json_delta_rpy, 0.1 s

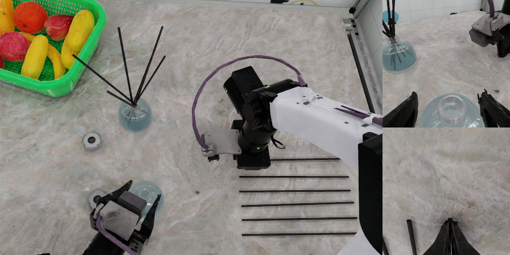R 280 -189 13, 0 -1 -100, 100 2 0, 3. L 181 24 78, 86 -47 -20, -48 -88 -1, 57. Camera 4 -5 708, 45 -9 -89, -3 -100 9

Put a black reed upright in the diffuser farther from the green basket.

{"right": {"position": {"x": -2.7, "y": -0.6, "z": 11.0}, "rotation": {"roll": 0.0, "pitch": 0.2, "yaw": 0.0}, "grip": 0.01}, "left": {"grip": 0.63}}
